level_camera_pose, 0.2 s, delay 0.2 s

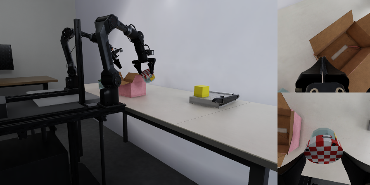R 45 93 1205, 21 97 15, 80 -8 -59, 81. L -146 73 1500, 53 84 4, 7 0 -100, 0. Camera 271, 0 18 98, 100 1 0
R511523551521597515580492441081 L464518625553584504507500400000

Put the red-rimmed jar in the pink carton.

R506512560520593532561514422040 L463517626555584504508500400000
